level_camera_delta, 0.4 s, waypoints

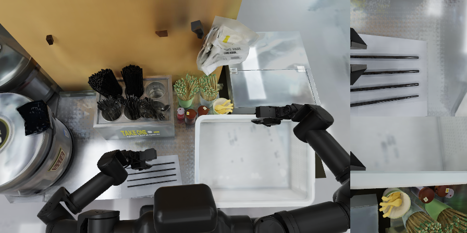R 359 1041 412, -45 87 20, 0 -22 98, 10. L -155 1223 242, 42 91 5, 12 0 -99, 23. Camera 1297, -1 93 38, 100 2 0

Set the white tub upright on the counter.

R503604509465508502490 L500500500500500500501
